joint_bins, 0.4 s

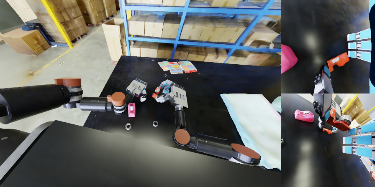R joints 135 -99 -5 70 -53 -82 -49, 532 -33 146, 16 55 -82, -90 43 12, 67, tips -99 -51 144, -129 -154 145, -84 -144 139, -56 -159 135. L joints -142 -94 -4 73 34 -64 97, 595 115 20, 3 13 -99, 95 29 7, 91, tips -102 50 143, -126 158 144, -98 175 142, -67 185 140. Torso joints 469. Base. Head 12 52. Camera 129 13 650, 61 14 -78, 21 -98 -1

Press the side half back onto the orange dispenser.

128 128 128 128 128 128 128 117 128 128 128 128 128 128 128 128 128 128 128 128 129 128 126 127 130 130 128 121 129 129 128 130 125 128 141 106 126 140 106 124 128 128 128 128 128 128
